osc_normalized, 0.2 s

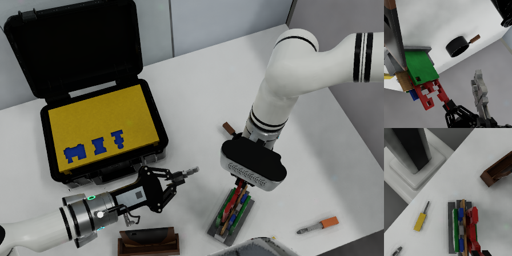R 285 -170 169, -11 12 -99, 78 63 0, 7. L 319 -44 215, 13 -97 -23, 88 0 48, 8. Camera 90 12 841, 45 -17 -88, -35 -94 0

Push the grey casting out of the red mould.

[0.000, -0.001, -0.107, 0.000, 0.000, 0.000, 1.00, 0.000, 0.000, 0.000, 0.000, 0.000, 0.000, 1.00]
